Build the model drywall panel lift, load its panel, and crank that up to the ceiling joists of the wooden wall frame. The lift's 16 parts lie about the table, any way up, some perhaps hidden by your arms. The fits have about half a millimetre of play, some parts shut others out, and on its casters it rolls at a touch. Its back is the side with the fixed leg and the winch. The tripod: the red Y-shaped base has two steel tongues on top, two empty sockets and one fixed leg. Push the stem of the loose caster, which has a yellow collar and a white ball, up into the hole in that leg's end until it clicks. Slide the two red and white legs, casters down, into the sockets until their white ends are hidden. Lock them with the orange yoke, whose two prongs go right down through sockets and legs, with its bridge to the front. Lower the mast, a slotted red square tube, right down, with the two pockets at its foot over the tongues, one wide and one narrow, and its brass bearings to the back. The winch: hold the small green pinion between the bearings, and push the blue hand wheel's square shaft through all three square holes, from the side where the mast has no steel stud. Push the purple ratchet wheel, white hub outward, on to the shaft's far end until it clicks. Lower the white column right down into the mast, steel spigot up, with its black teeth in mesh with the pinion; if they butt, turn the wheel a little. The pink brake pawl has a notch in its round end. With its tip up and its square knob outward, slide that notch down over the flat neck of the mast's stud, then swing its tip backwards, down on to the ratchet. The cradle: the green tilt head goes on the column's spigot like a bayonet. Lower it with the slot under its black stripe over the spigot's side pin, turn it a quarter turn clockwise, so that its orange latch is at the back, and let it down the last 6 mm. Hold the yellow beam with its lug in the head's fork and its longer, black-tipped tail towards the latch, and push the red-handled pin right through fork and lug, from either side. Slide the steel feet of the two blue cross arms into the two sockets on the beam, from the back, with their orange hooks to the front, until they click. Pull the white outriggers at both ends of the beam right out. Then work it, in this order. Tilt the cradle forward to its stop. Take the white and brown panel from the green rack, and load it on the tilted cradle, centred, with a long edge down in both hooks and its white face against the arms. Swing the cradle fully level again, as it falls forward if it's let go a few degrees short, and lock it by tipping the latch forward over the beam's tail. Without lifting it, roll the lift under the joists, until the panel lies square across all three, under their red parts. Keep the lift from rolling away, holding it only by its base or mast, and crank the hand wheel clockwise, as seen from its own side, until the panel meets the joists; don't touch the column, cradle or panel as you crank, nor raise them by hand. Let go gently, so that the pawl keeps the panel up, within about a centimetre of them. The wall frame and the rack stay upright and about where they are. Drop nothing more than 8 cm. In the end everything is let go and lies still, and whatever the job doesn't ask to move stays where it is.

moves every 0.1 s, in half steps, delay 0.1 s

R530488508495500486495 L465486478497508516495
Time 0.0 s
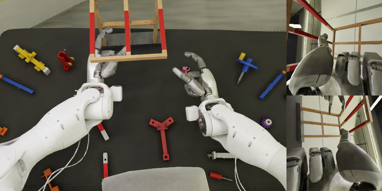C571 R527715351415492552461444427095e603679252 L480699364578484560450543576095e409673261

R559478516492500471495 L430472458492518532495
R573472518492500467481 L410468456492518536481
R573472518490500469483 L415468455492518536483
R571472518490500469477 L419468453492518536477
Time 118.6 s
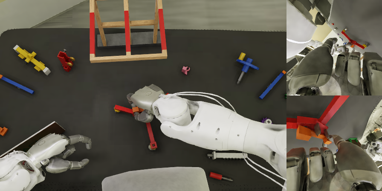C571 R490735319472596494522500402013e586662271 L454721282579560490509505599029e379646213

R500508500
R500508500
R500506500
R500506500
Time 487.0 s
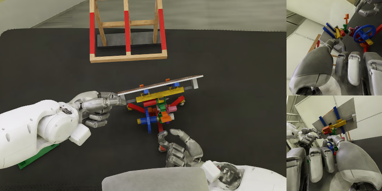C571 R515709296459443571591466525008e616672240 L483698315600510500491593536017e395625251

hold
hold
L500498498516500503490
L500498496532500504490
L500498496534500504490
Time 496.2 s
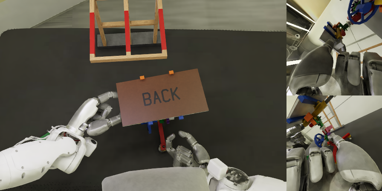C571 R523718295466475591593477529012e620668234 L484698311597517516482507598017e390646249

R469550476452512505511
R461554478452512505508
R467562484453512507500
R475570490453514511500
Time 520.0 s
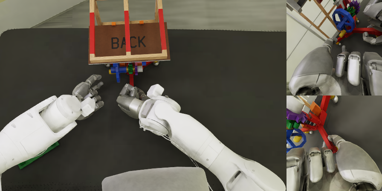C571 R487743341496551586600499505012e570698254 L461729344568512573502598482029e394661251

hold
hold
hold
L507500508
L513502515
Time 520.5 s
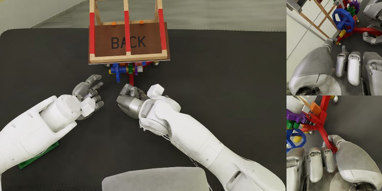C571 R487743341496551586600500505012e570698254 L461729344568512573502598482029e394661251

L515502515
L513500515
L511500513
L509500509
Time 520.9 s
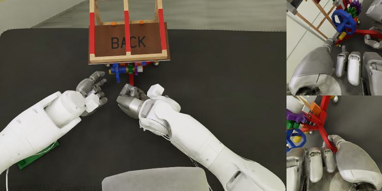C571 R487743341496551586600500505012e570698254 L463730347568512573502598482029e397662254

L509500509
L509500511
L507500508502502500500
L508500506
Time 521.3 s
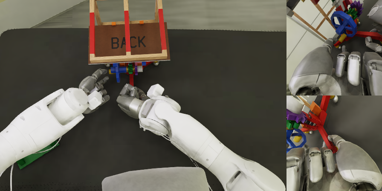C571 R487743341496551586600500505012e570698254 L466730350568512573502598482029e399663256

L508502506
L506500506
L506500506
L506500506
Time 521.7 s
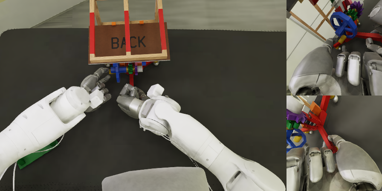C571 R487743341496551586600500505012e570698254 L467730351568512572502598482029e400663257

L506500504
L504500504
L504500506
L506500506
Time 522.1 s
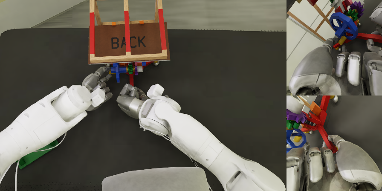C571 R487743341496551586600500505012e570698254 L468730352568512572502598483029e401663258

L506500504
L506500504
L506500506
L506500506
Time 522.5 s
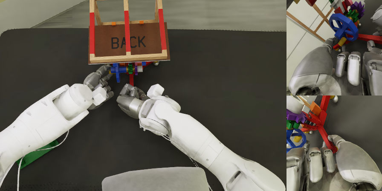C571 R487743341496551586600500505012e570698254 L469730353568512572502598483029e402664259

L502500502500500502483
L500500500500500500483
L500500500500500500495
hold
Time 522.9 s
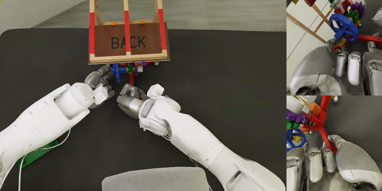C571 R487743341496551586600500505012e570698254 L469730354568512572501598482015e403664260

hold
hold
L500500500500500500486
L500500500500500500486
L502500500500500500489
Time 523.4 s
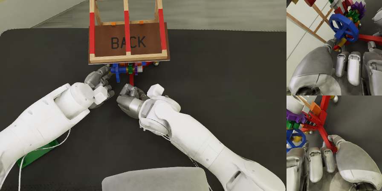C571 R487743341496551586600500505012e570698254 L469730354568512572501598482014e403664260

L500500500500500500490
L500500500500500500490
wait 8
L499494510
L499486522
L499480522
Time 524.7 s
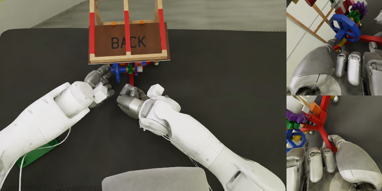C571 R487743341496551586600500505012e570698254 L469730355568512572501598482014e403664260

L501478520
L501472516
L501470512
L502470506
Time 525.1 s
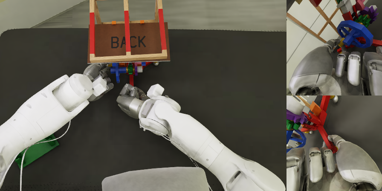C571 R487743341496551586600500505012e570698254 L469725359568513572501598482014e404662262

L502470500
L500470494
L501472488
L501478484
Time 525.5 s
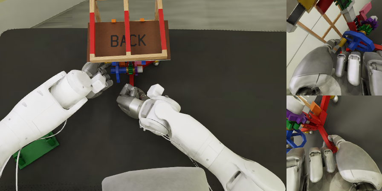C571 R487743341496551586600500505012e570698254 L469719359568512572501598482014e402660261

L501480480
L501486480
L499494484
L501496486
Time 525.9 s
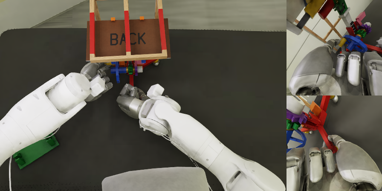C571 R487743341496551586600500505012e570698254 L469715355568512572501598483014e399658258

L501496486
L501498486
L503500488
L505502488
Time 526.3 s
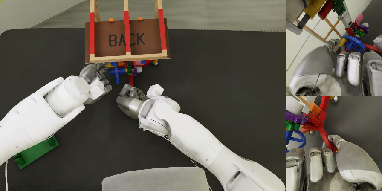C571 R487743340496551586600500505012e570698254 L469714352567512573501599483014e398657257

L505502486
L505502486
L507502488
L509504489
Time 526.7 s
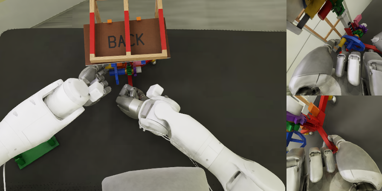C571 R487743340495551586600500506012e570698254 L468714351567512573500599484014e397657256

L509506487
L507506484
L507508484
L509508485
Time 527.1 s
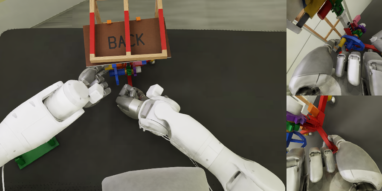C571 R486743340495551586600500506012e570698254 L468714350567511573500599484013e396657255

R504500502 L509508487
L509508487
R504500502 L509510485e500492502
R504500502 L509512485e500492502
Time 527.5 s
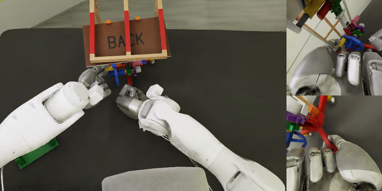C571 R487743340495551586600500506012e570698254 L468714349567511574500599485013e396657254

R504500502 L509510485
L509508487
L509508489
L509508491
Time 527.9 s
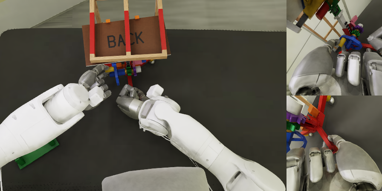C571 R487743340496551586600499506012e570698254 L468714348567511573501599485013e395656254

L509508491
L507508490
L506508492
L506508492
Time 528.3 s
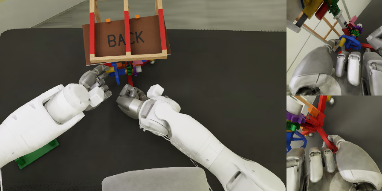C571 R487743340496551586600499505012e570698254 L469714348567511573501599485013e396656254

L506508492
L506508492
L504508492
L504508492
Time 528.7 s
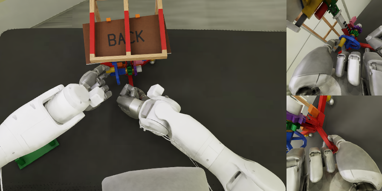C571 R488743340496551586600499505012e570698254 L469715348567511573501599484013e396656255

L504506494
L502506496
L502506496
L502506496
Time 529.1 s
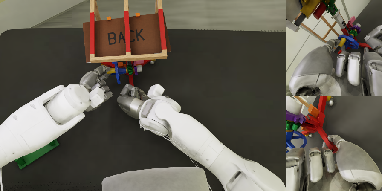C571 R488743341497551586600499504012e570698254 L469715347568511573501599484013e396656255

L502506496
L502504496
L502504496
L502506496
L502506496
L502504496
L502504496
L502506496
L502506496
L502504496
L502504496
L502506496
L502506496
L502504496
L502504496
L502506496
L502502500
L502500504
L502500504
L502498504
L502498504
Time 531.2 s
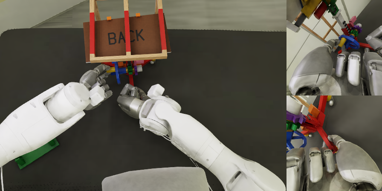C571 R488743341497551586600499504012e570698254 L469715348568512573501599483013e396656255

hold
hold
hold
hold
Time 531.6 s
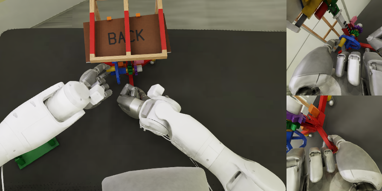C571 R488743341497551586600499504012e570698254 L469715349568512573501598483013e396656256

hold
R498500502500502500491 L502500504500502500490
R498500502500506500491 L502500506500506500490
R498500502500506500491 L502500504500506500490
R498500502500506500491 L500500504500506500490
R500500502500506500491 L500498506500508498490
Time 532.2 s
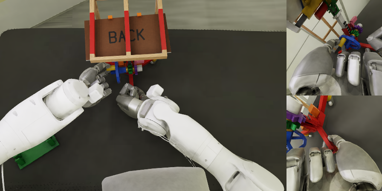C571 R487743341500551586600499501012e569698254 L469714350570512570500598483013e397656256

R500500502500506500491 L502498506500506498490
L502498504
hold
hold
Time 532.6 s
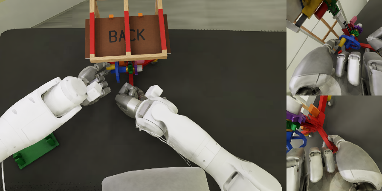C571 R487743341502551586600499498012e568699254 L469715351572512568500598482013e397655257

hold
L500500496500500504490
L500502494500500506490
L500502494500500506490
L500502494
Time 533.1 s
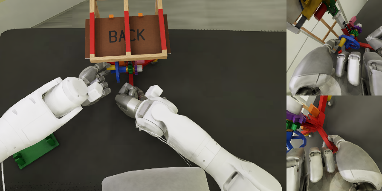C571 R487743341502551586600499498012e568699254 L469714350572514568498598483013e397655257

L498504492500500504490
L498504492
L498506494
L498506492
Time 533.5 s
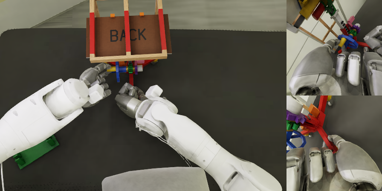C571 R487743341502551586600499498012e568699254 L470714349572515568496598483013e397654256

L500500500
L500500500
hold
hold
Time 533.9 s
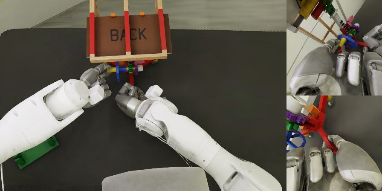C571 R487743341503551586600499497012e568699254 L470714348572515568496598483013e397654256

hold
hold
L498502496
L498504494
L498504494
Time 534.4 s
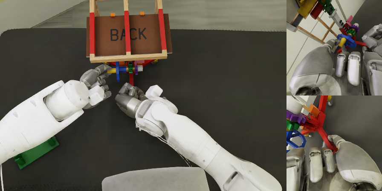C571 R487743341502551586600499498012e568699254 L470715348572515568496598483013e396655256

L500504496
L500504496
L498504496
L498506494
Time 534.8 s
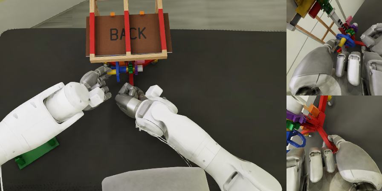C571 R487743341502551586600499498012e568699254 L470715347572515568496598483013e396655255

L498504496
L500504496
L500506494
L500508494
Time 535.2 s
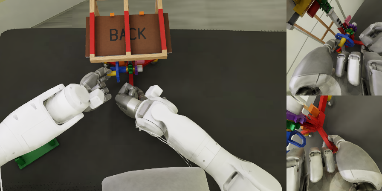C571 R487743341502551586600499498012e568699254 L470716346572515568495598483013e396655255

L500506496
L498506498
L498506496
L500506496
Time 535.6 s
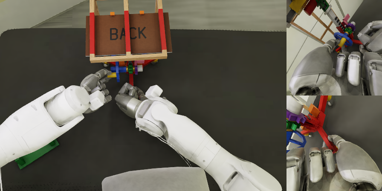C571 R487743341502551586600499498012e568699254 L470717345572515568496598483013e396655255

L500508496
L498508496
L498506498
L500506498
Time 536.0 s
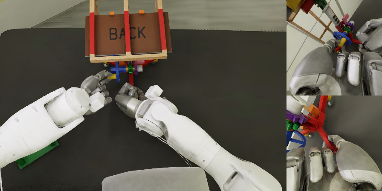C571 R487743341502551586600499498012e568699254 L470719344572515568496598483013e395656255

L500508496
L500506498
hold
hold
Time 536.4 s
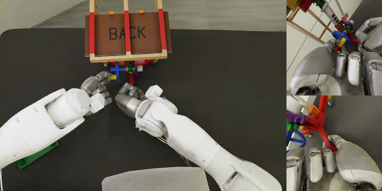C571 R487743341502551586600499498012e568699254 L470719344572515568496598483013e395656254

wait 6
L500498500
L500494502
L500492502
L500492504
L500492504
L500492504
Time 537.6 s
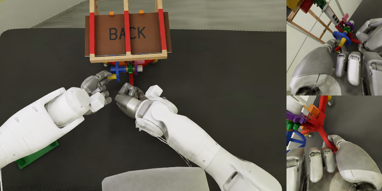C571 R487743341502551586600499498012e568699254 L470719344572516568495598482013e396656255

L500490506
L500490506
L500492506
L500492506
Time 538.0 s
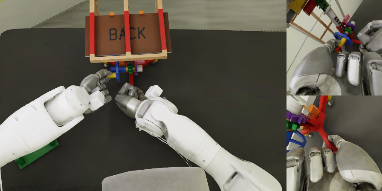C571 R487743341502551586600499498012e568699254 L470717345572516568495598482013e396655255

L500492506
L500496504
hold
hold
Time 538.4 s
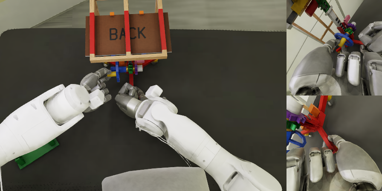C571 R487743341502551586600499498012e568699254 L470717345572516568495598482013e396655255

hold
hold
L500498500502500498518
L500498500502500500518
L500498500500500500511
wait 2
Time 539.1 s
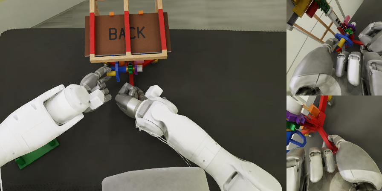C571 R487743341502551586600499498012e568699254 L470716345572515568496598483025e396655255

hold
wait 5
L490498493
L483496485
L479496481
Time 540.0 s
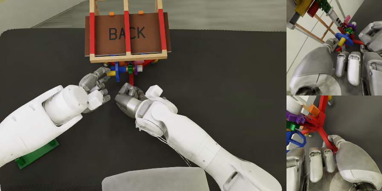C571 R487743341502551586600499498012e568699254 L469716345572515568496598483025e395655254

L479496481
L487498489
L487498489
L483496485
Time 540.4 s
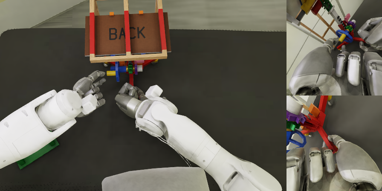C571 R487743341502551586600499498012e568699254 L465715341572515568496598483025e392654250

L481496485
L483496487
L483498487
L485498487
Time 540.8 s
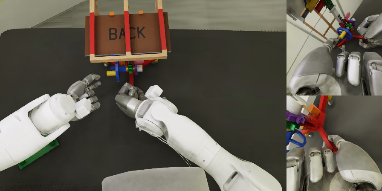C571 R487743341502551586600499498012e568699254 L461715338572515568496598483025e389652246

L492498494
L492498496
L491498491
L489498491
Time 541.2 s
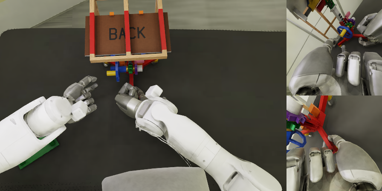C571 R487743341502551586600499498012e568699254 L459714336572515568496598483025e388652244

L490498493
L492500494
L492500494
L492498494
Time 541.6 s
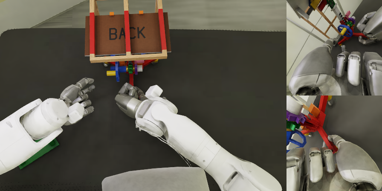C571 R487743341502551586600499498012e568699254 L457714335572515568496598483025e387651242

L494498496
L494500496
L494500496
L494500496
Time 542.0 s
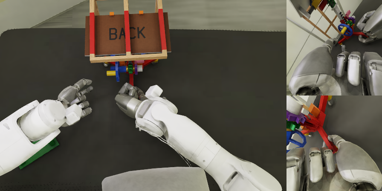C571 R487743341502551586600499498012e568699254 L455714334572515568496598483025e386651240

L494498496
L494498496
L496500496
L496500494
